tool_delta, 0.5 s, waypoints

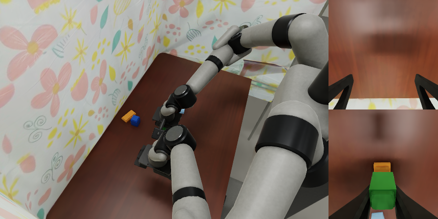R 10 867 535, -1 100 0, -93 -1 37, 31. L -18 759 308, 0 100 -2, 91 -1 -40, 89. Camera 930, 0 81 59, 100 0 0

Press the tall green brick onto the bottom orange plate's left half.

R502499510501500499481
